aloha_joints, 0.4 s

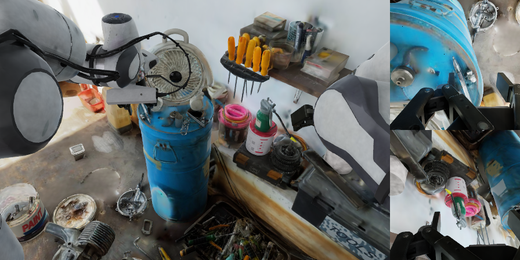R joints -2 -63 -9 -161 -2 127 -9, 351 -300 739, 49 3 -87, -2 100 2, 88. L joints 6 6 -16 -120 3 138 -15, 608 152 586, 20 -3 -98, -3 100 -4, 59. Camera -110 5 1150, 74 -4 -67, -3 -100 2
[0.111, 0.107, -0.284, -2.091, 0.057, 2.407, -0.256, 0.66, -0.038, -1.106, -0.154, -2.804, -0.043, 2.217, -0.159, 1.00]

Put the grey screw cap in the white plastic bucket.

[0.046, 0.143, -0.314, -2.027, 0.146, 2.419, -0.317, 0.66, -0.038, -1.106, -0.154, -2.804, -0.043, 2.217, -0.159, 1.00]
